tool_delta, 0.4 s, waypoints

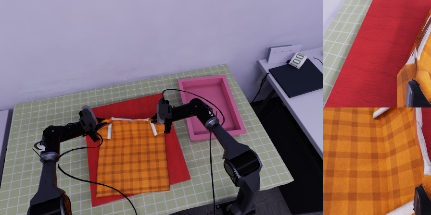R -33 810 425, -78 62 9, -2 -17 99, 12. L -256 804 410, 60 58 55, 54 22 -81, 13. Camera 1015, 0 86 52, 100 0 0

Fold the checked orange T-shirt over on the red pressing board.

R504402488493498465488 L478591457492494511487
